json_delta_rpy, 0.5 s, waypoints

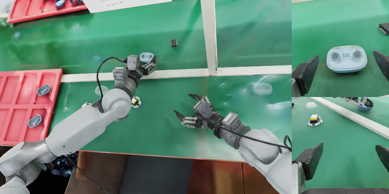R 482 -67 47, 57 74 -35, 79 -61 -1, 80. L 696 101 27, 88 -10 -47, -11 -99 0, 79. Camera 145 -196 846, 39 29 -87, 12 -96 -27

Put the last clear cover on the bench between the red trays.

{"right": {"position": {"x": 0.1, "y": 0.0, "z": -0.2}}, "left": {"position": {"x": 0.0, "y": -0.4, "z": 0.0}, "rotation": {"roll": 0.0, "pitch": 0.4, "yaw": 0.0}, "grip": 0.54}}
